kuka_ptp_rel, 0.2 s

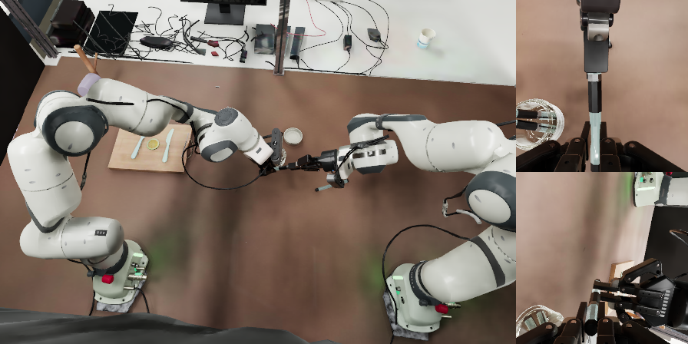R joints 21 11 16 -140 108 133 110, 359 -73 167, -2 89 -45, -17 44 88, 14. L joints 5 32 -57 -127 27 163 23, 359 1 137, 0 -44 -90, -100 -1 0, 12. Camera -146 23 1168, 43 3 -90, 8 -100 1

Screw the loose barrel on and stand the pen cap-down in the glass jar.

R: PTP_REL {A1 -0.15, A2 -0.07, A3 0.35, A4 0.16, A5 -0.38, A6 0.52, A7 10.58}
R: GRIP(0.2)
L: PTP_REL {A1 0.21, A2 -0.07, A3 0.05, A4 -0.18, A5 -0.02, A6 -0.15, A7 0.10}
L: GRIP(0.0)
